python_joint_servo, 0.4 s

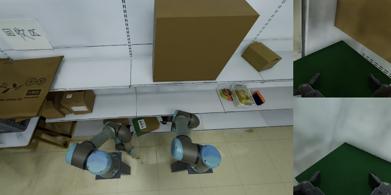R joints 71 38 46 -183 -41 -133, 587 -143 134, 33 68 -65, -74 -24 -63, 88. L joints 70 50 50 -239 -102 61, 470 220 135, 63 -44 -64, 77 23 60, 88. Camera -87 43 1757, 53 -2 -85, -5 -100 -1
right.servo_j([1.247, 0.656, 0.800, -3.189, -0.722, -2.326])
right.gripper.move(0.088)
left.servo_j([1.220, 0.864, 0.872, -4.169, -1.781, 1.067])
left.gripper.move(0.088)

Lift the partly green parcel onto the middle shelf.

right.servo_j([1.278, 0.686, 0.733, -3.181, -0.742, -2.280])
left.servo_j([1.209, 0.883, 0.817, -4.127, -1.767, 1.049])
